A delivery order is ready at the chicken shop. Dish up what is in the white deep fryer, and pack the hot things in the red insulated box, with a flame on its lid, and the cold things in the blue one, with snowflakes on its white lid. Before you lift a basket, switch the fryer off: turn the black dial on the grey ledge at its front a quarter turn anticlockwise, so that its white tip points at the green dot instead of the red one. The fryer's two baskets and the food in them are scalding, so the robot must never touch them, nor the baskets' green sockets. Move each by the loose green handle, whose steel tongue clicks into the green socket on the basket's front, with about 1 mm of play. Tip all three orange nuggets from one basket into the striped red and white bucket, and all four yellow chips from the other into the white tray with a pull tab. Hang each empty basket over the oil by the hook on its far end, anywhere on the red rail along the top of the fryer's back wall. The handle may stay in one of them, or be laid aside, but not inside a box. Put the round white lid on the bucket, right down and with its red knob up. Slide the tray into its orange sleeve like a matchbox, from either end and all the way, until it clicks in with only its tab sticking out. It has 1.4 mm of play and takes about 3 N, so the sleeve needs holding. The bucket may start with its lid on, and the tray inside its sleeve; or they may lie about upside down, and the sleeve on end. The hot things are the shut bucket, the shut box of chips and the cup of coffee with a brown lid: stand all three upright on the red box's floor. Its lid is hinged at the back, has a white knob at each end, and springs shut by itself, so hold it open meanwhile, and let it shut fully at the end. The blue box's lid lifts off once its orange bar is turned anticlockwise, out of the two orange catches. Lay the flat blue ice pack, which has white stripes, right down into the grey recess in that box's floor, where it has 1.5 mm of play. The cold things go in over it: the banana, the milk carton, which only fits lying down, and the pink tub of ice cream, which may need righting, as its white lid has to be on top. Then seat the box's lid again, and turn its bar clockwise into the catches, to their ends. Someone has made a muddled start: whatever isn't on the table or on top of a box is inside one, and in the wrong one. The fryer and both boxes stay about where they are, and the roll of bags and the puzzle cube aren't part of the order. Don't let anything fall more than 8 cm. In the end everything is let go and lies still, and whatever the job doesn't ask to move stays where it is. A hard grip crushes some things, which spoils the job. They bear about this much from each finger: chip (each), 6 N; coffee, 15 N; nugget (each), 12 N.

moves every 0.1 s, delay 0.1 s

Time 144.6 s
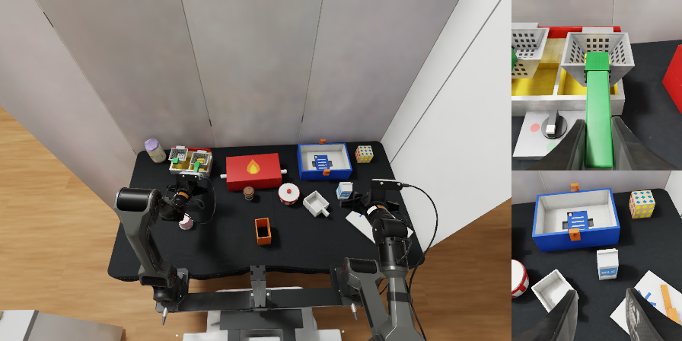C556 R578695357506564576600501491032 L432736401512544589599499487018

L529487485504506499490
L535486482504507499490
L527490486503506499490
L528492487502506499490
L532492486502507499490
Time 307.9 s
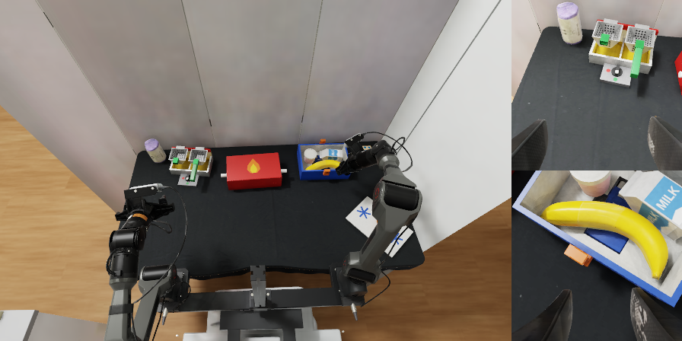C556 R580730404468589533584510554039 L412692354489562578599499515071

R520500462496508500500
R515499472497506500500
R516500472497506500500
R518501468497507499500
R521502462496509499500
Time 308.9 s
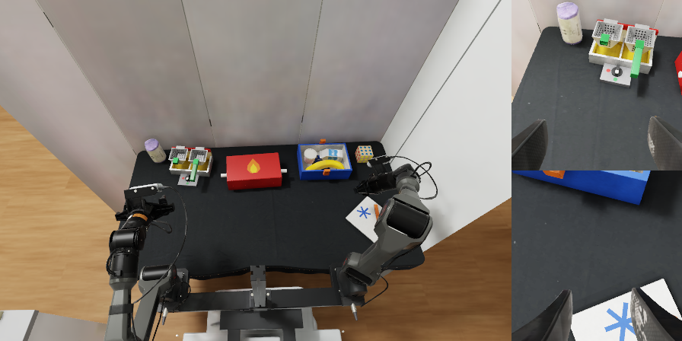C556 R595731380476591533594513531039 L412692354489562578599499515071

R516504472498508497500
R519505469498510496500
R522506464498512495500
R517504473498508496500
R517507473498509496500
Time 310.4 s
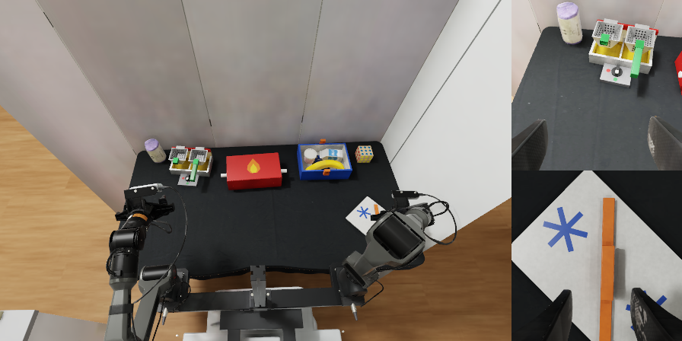C556 R613739354501594534600501496039 L412692354489562578599499515071

R503508495499503499500
R503508495
R502506497
R500504498
R499503499
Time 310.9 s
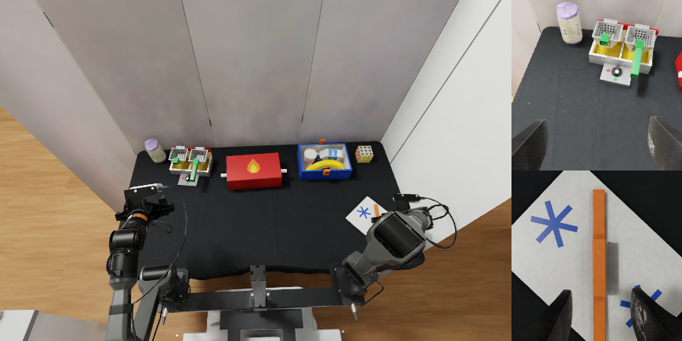C556 R615741352504594534600499493039 L412692354489562578599499515071

R499503499
R499502499
R499502499
R499502499
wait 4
R500514504
R501527508
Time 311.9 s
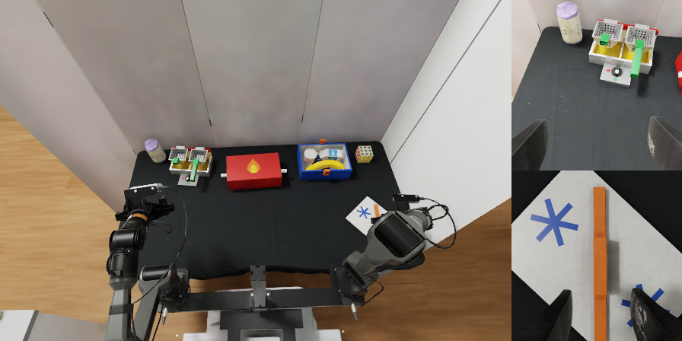C556 R614742352503594534600500492039 L412692354489562578599499515072

R502536512
R502537515
R502531514
R502524512
R501513508
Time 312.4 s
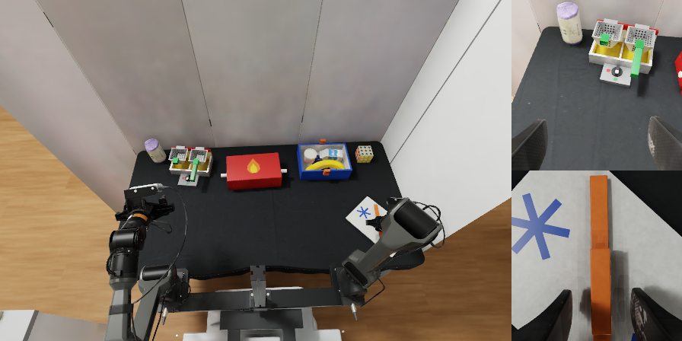C556 R615757356503594533600500491039 L412692354489562578599499515072

R500505505
R498501503
R497500502
R497500502
R498500502
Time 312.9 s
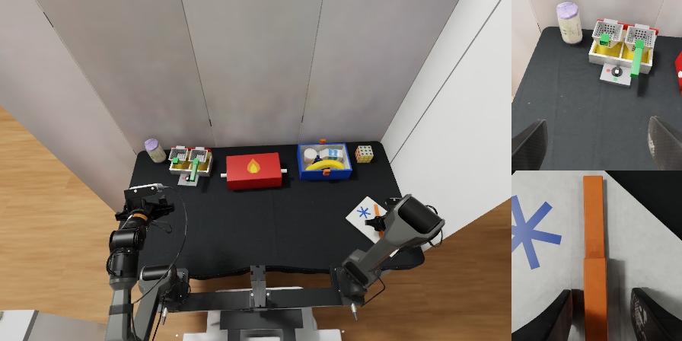C556 R616758357504594533600499491039 L412692354489562578599499515072

R498500502
hold
R499500501500500501462
R499500501500500501462
R500500500500500500477
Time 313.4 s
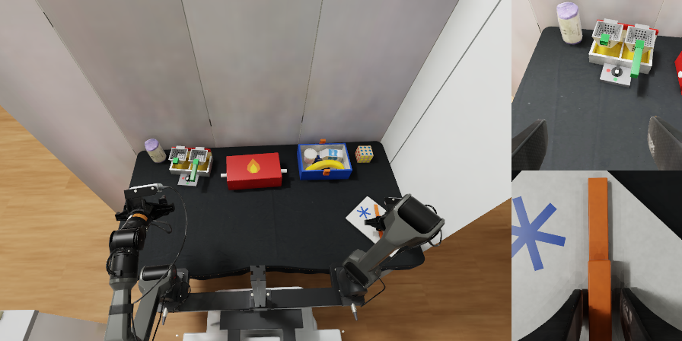C556 R615758357504594533600499492019 L412692354489562578599499515072

R501500500500500500487
R501500500500500500487
R501500500500500500487
R501488500
R501476501
R493463516500494502490
R488455532501488503490
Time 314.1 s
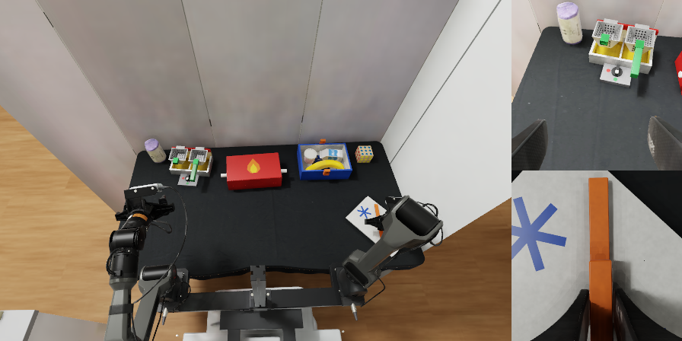C556 R615755357502594533600500492014 L412692354489562578599499515072

R483459539500485504490
R482467538500486504490
R482472536500487503490
R488480525500491502490
R487483526500491501490
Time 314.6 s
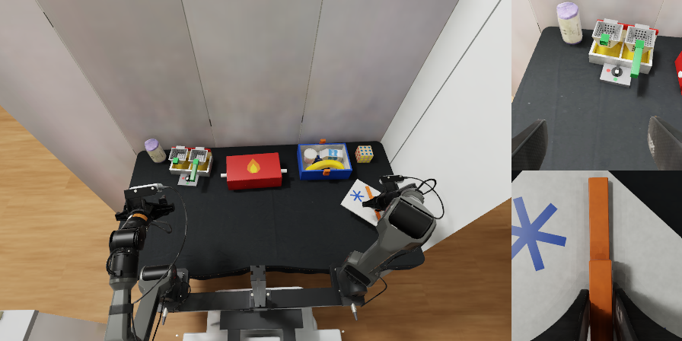C556 R607742373490594531599506513014 L412692354489562578599499515072

R485483530500490501490
R483480536500488501490
R488484527501491501490
R487484527501492501490
R484484530501491501490
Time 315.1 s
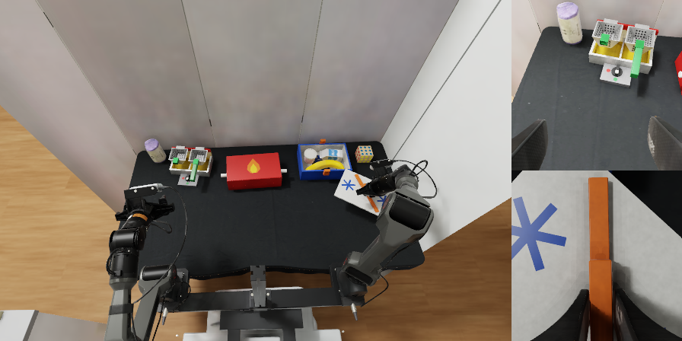C556 R601737383484595528596508525014 L412692354489562578599499515072

R482481536501489500490
R486484527501491500490
R486485527501492499490
R483485530502491499490
R481482536503490499490
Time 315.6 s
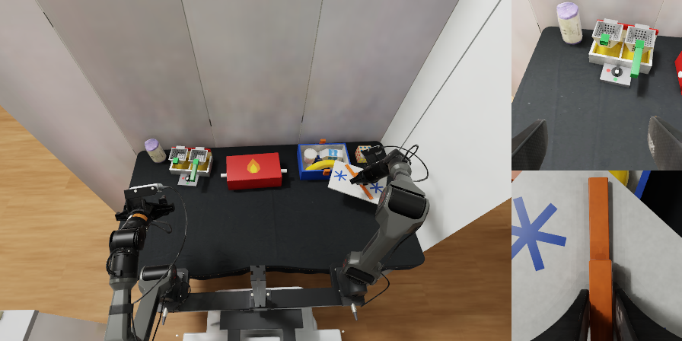C556 R594734394480595525592509538014 L412692354489562578599499515072

R485484528503492499490
R485485528503492499490
R483485531503491498490
R480483536503490497490
R485485527503493498490
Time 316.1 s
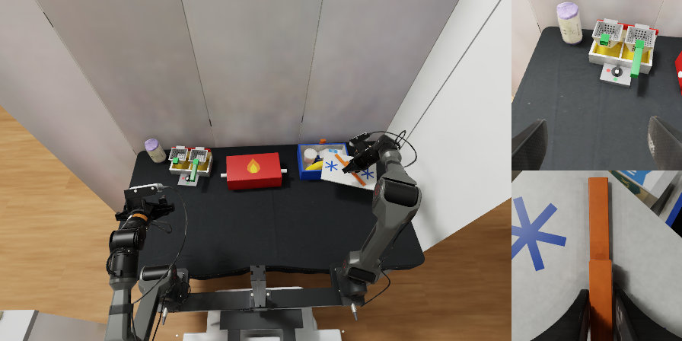C556 R587730406478595524586507550014 L412692354489562578599499515072

R484486527504493498490
R482487531505492497490
R480486537506490497490
R484487528505493498490
R484490527505493497490
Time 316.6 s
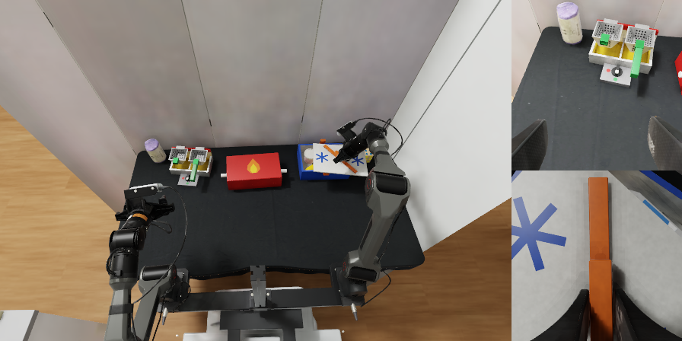C556 R579729418478594524579503561014 L412692354489562578599499515072

R484494527506493497490
R484494528506493496490
R487493523506495497490
R491495519506496498490
R495498516506497498490
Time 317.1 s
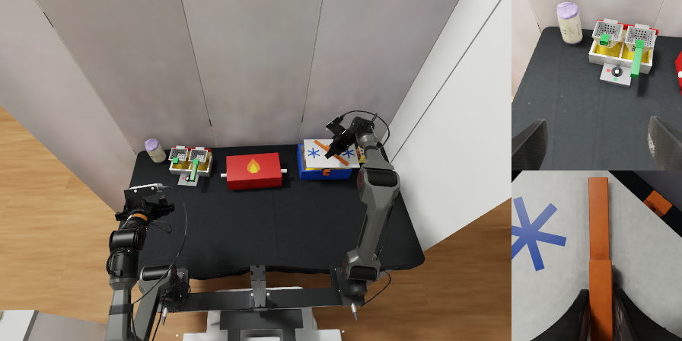C556 R572731427478594525574499568014 L412692354489562578599499515072

R496498515506498498490
R497497515506498498490
R498493513506499499490
R499492511506499499490
R500493509506499499490
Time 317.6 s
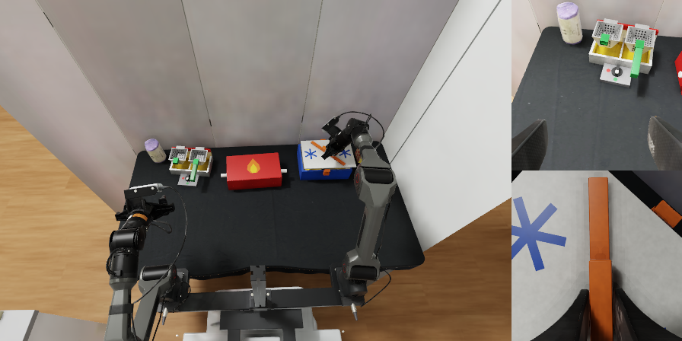C556 R570735429479594525572498569014 L412692354489562578599499515072

R500495508505499499490
R500498507504500500490
R500498506504500500490
R500495505504500500490
R500492505504500500490
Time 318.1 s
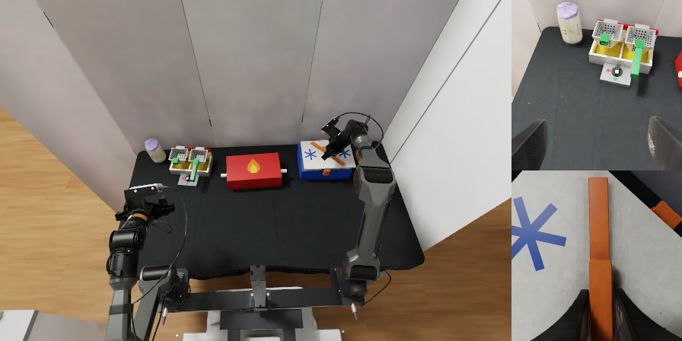C556 R570737430479594526572497570014 L412692354489562578599499515072

R499490506504500500490
R499490506504500500490
R499490506504500500490
R499490505504500500490
R499491504503500500490
R499492503
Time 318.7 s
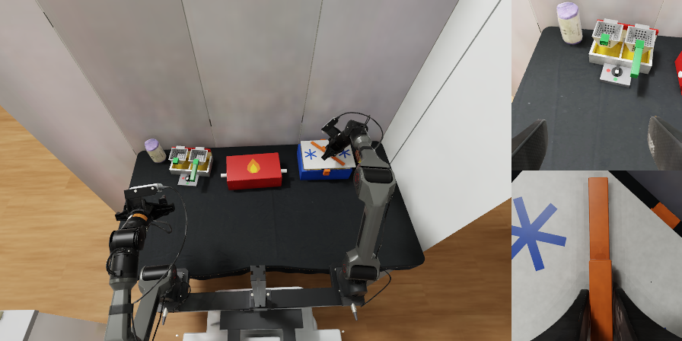C556 R570737431479594527572495570014 L412692354489562578599499515072

R499495502
R500497501
R500498501
hold
hold
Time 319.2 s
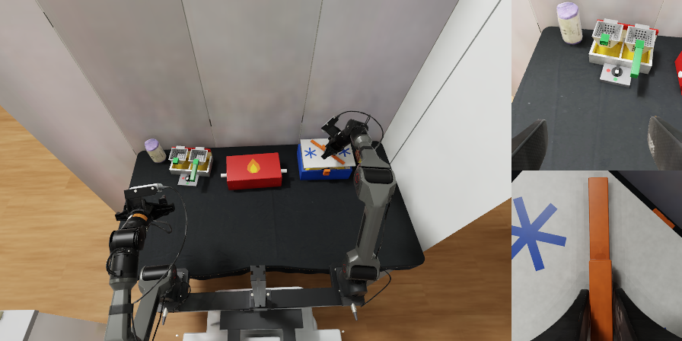C556 R570735431479594529572494570014 L412692354489562578599499515072

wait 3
R500503500
R500507499
R500510499500499500490
R499513499
R499512498
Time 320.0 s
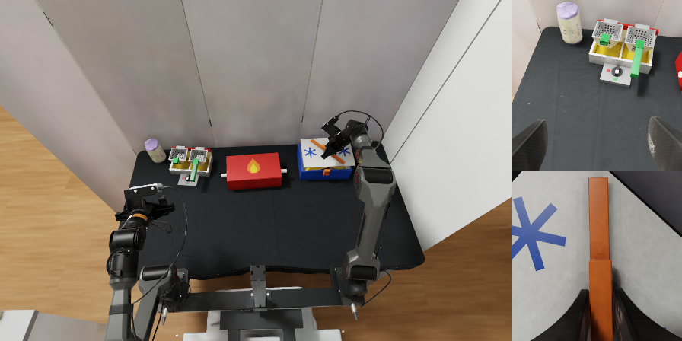C556 R570736432479593530571493570014 L412692354489562578599499515072

R500510497
R500511494
R500512491
R500511491
R500507494
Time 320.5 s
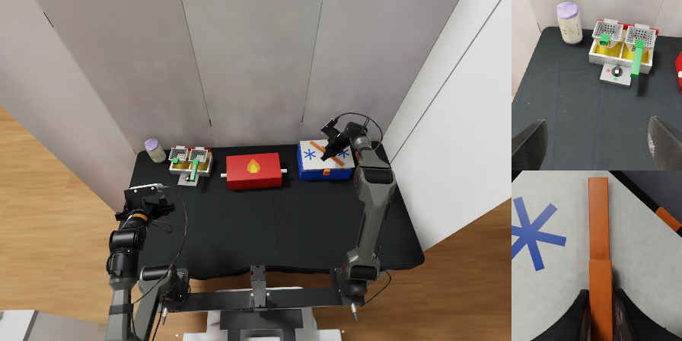C556 R570738430479593529571494570014 L412692354489562578599499515072

R501504496
R501507497
R501510497
R501511497
R501510497
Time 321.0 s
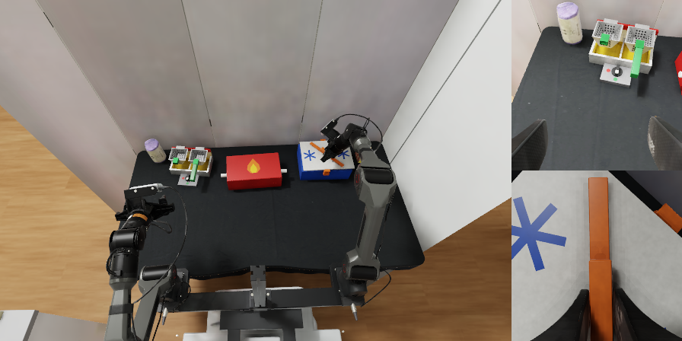C556 R570739430479593530571493570014 L412692354489562578599499515072

R501509496
R501508496
R501508496
R501507497496500501490
R501507497494500501490
R500506498492500501490
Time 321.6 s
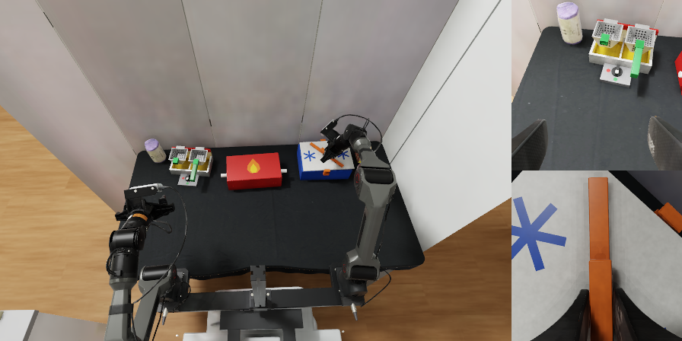C556 R570740431479593529571494570014 L412692354489562578599499515072

R500504498490500500490
R502503498492500500490
R502502497495500499490
R502502497
R502502497
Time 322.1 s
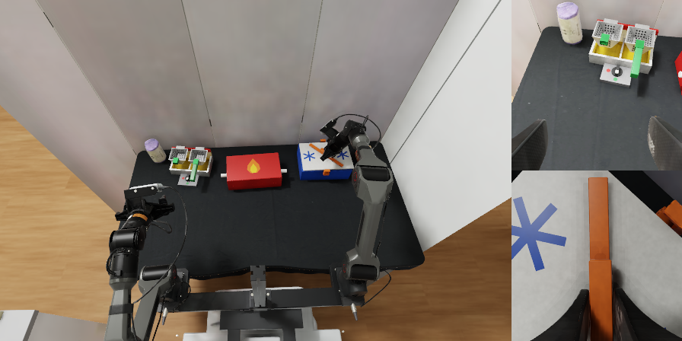C556 R569740431478595523571500571014 L412692354489562578599499515072

R501502497
R501502498
R501501498
R500501498
hold
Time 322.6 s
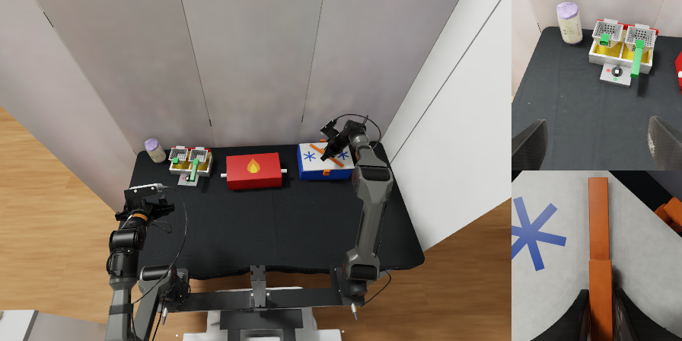C556 R570740431479595522571500570014 L412692354489562578599499515072

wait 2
R500502500
R501504500
R501505500
R501506500
R500506499
R500505499
R498505500
R496505501
R494504503
R492504504
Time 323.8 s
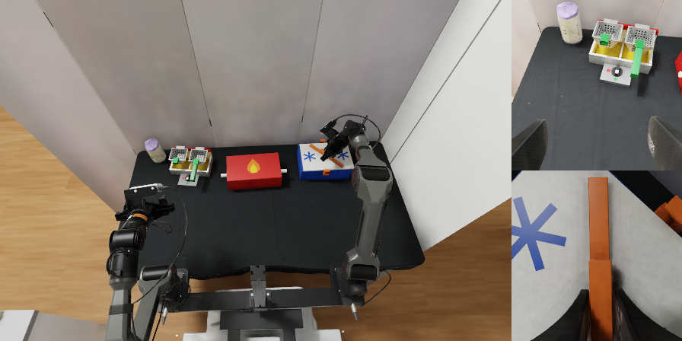C556 R570741431479595522571500570014 L412692354489562578599499515072

R493504503
R496504500
R498505500500500501490
R499506499501500502490
R500507498
R501507498502500503490
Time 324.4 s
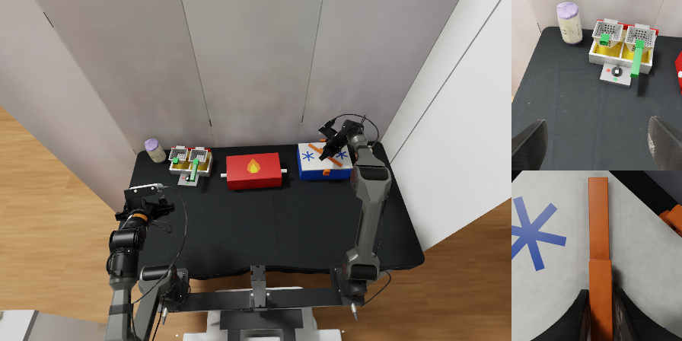C556 R569741431478595522571500570014 L412692354489562578599499515072

R501506498
R500506498
R501505499
R501504499
R501504499
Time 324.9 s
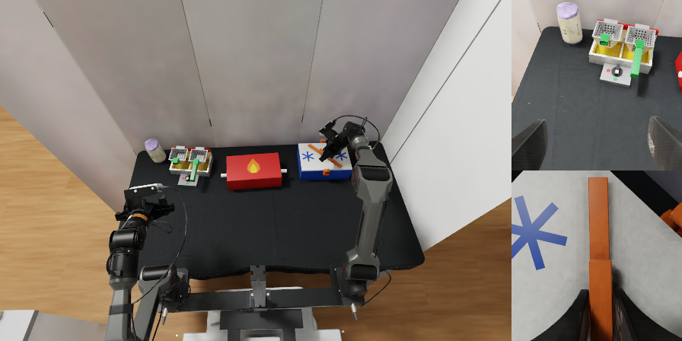C556 R568742431477594523571500571014 L412692354489562578599499515072

R500504499
R500503499
R499503499
R499503499
R499503499
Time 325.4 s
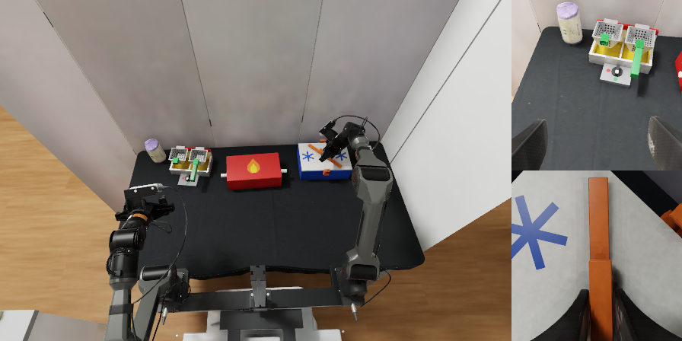C556 R568742431476594524571500571014 L412692354489562578599499515072

R499503499
R499503499
R500503499500506500490
R500503499499511500490
R501503500499517500490
R502503500499520500490
R501502500499522500490
R501502500499523500490
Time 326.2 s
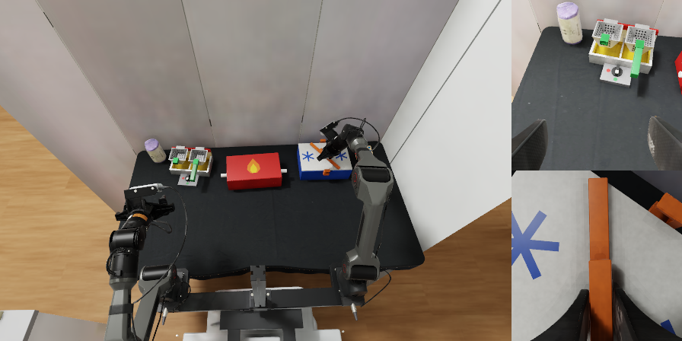C556 R568742431481594529583500555014 L412692354489562578599499515072

R501502500499523500490
R502502500499523500490
R502502500499523500490
R502502500499524500490
R502502500500524500490
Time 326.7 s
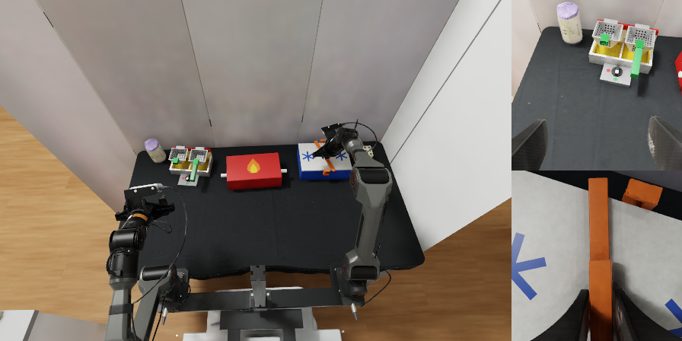C556 R569742431490594533596500528014 L412692354489562578599499515072

R502502500500524500490
R502502500499522500490
R502502500499521500490
R502502500499515499490
R502502500500509499490
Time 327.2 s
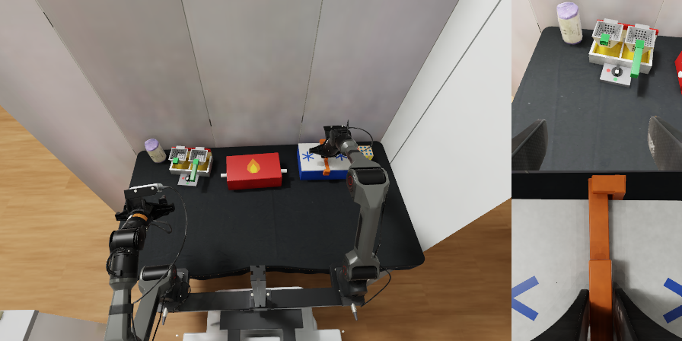C556 R569742431500594534600500500014 L412692354489562578599499515072

R502502500500504499490
R501502500499503500490
R501502500
R501502500
R501502500
R501502500
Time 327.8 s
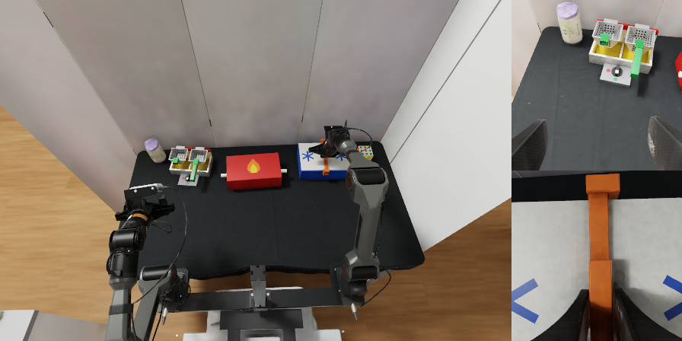C556 R569742431501594535600500498014 L412692354489562578599499515072

R501502500
hold
hold
hold
hold
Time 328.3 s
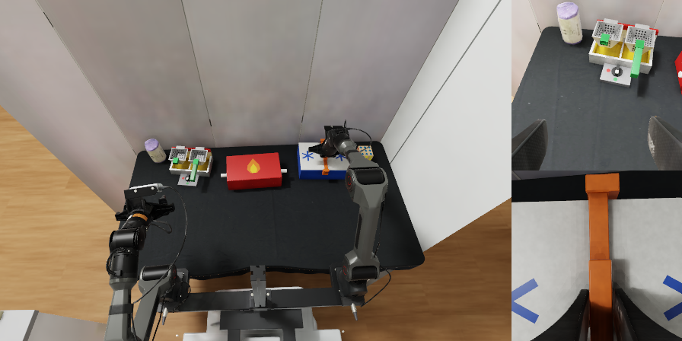C556 R569742431501594535600500497014 L412692354489562578599499515072

hold
R501501499500500500521
R501501499500500500521
R500502499500499499516
hold
hold
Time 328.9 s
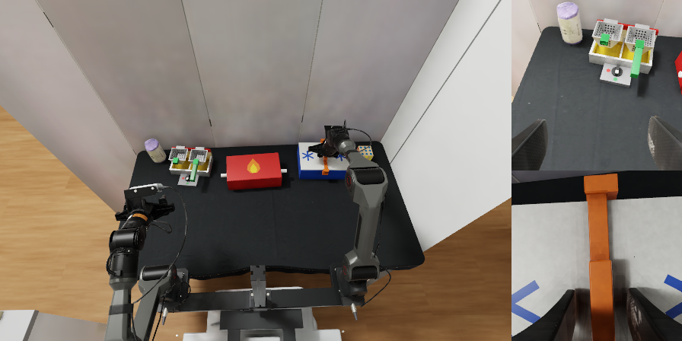C556 R568742432501594535600501494034 L412692354489562578599499515072

R501501499
R501501499
R500490495
R500479490
R500469487
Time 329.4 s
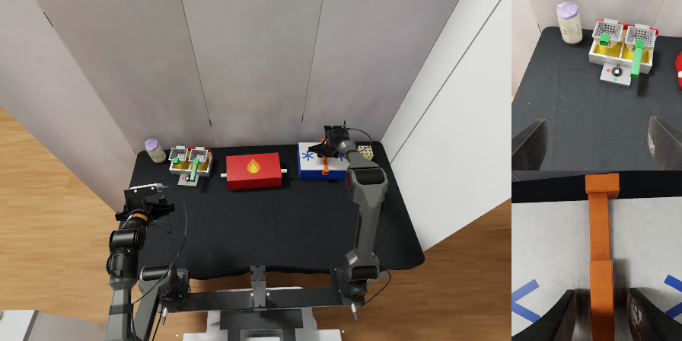C556 R568742430501594534600500495034 L412692354489562578599499515072

R500458488
R499444495
R499434500504499500500
R498431503504499500500
R497433503505499500500
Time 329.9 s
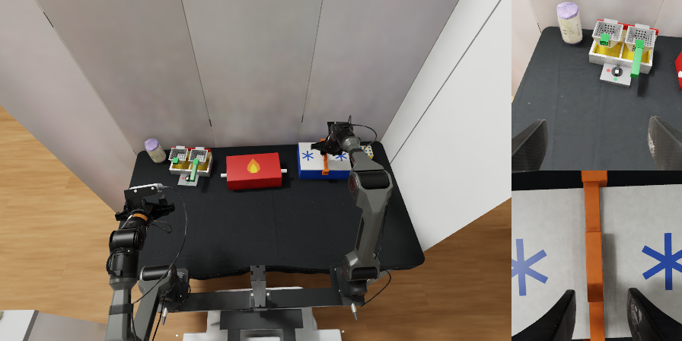C556 R570727426503595530600499495034 L412692354489562578599499515072

R497451502505499500500
R496467502504498501500
R496477503504498501500
R496480503504499501500
R497482504505499501500
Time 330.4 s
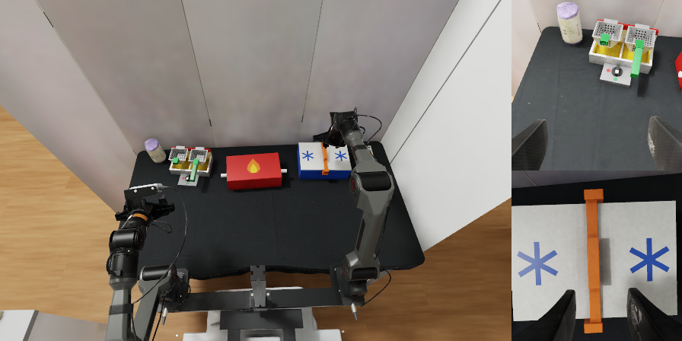C556 R570719426503595530600498496034 L412692354489562578599499515072

R497483504505499501500
R497484503504499501500
R498487503504499500500
R499492502
R499498501
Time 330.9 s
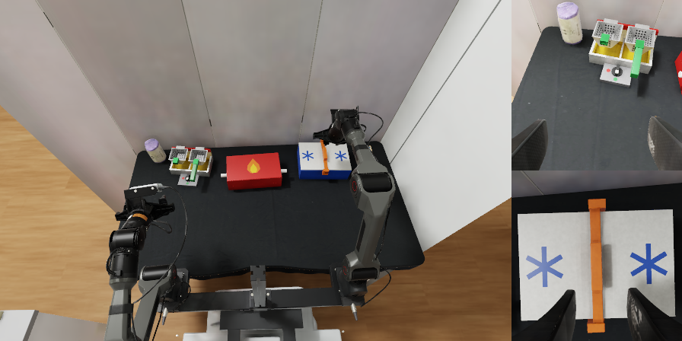C556 R569715427502594533600499496034 L412692354488562578599499515072

hold
hold
hold
hold
hold
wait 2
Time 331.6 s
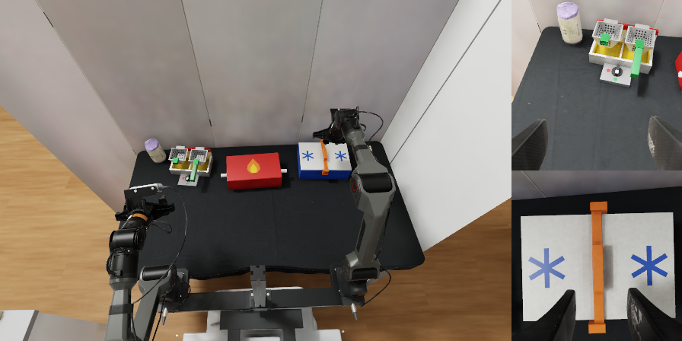C556 R569715427502594534600499497034 L412692354488562578599499515072

hold
hold
hold
hold
hold
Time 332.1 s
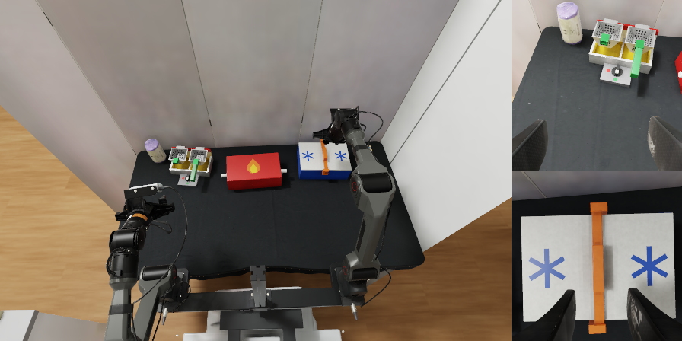C556 R569715427502594534600499497034 L412692354488562578599499515072

hold
hold
hold
hold
hold
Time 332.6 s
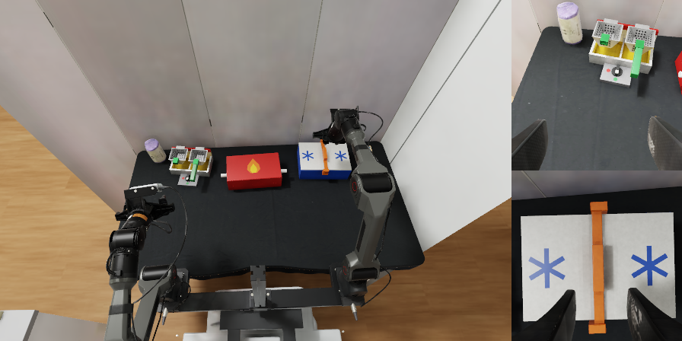C556 R569715427502594534600499497034 L412692354488562578599499515072

done
